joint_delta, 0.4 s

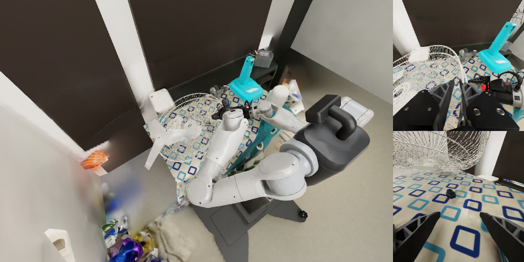R joints -90 -71 76 -98 3 23 36, 461 -48 35, 59 67 -44, 75 -66 0, 78. L joints 45 -38 -37 -131 -105 37 56, 434 44 221, 67 -43 -61, -44 -89 13, 11. Camera 15 542 996, 43 -33 -84, -61 -79 0

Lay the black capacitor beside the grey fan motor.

R537482472533490495503501 L500500500500500500500489
